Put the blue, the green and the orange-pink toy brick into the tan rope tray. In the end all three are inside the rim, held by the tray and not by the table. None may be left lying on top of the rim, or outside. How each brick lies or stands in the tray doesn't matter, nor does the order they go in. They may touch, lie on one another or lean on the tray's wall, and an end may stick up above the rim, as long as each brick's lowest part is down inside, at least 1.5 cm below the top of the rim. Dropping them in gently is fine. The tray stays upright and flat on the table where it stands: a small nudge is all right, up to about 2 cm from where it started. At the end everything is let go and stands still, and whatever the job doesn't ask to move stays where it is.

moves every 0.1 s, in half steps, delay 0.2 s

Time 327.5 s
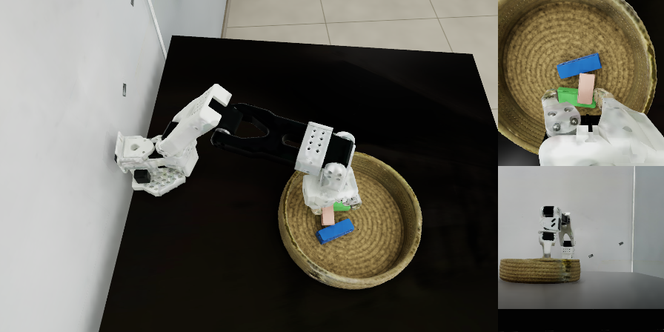C563 R531628294508600497401508491042

R487450506496500489500
R483456505496500490500
R483466505497500492500
R489482504
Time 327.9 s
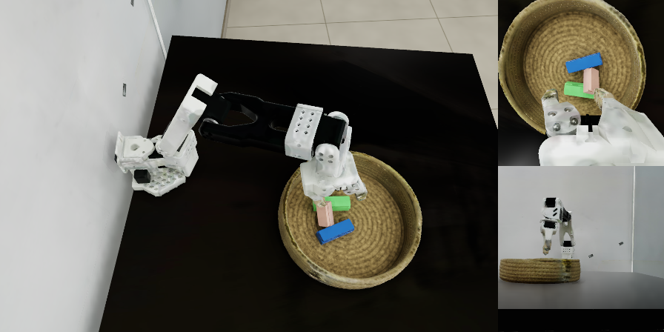C563 R531619294517598494402516490042

R494496503
R496502503
R496502503
R496502503
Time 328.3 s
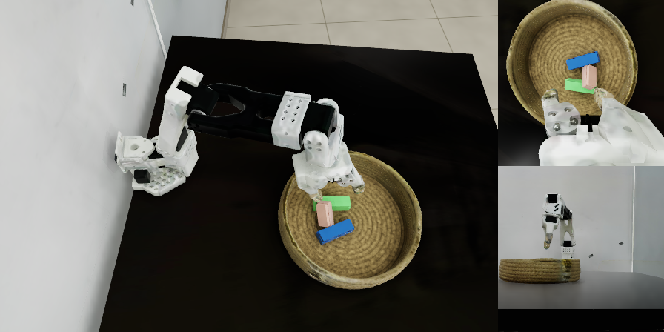C563 R529615295521597492403520490042

R496502503
hold
hold
hold
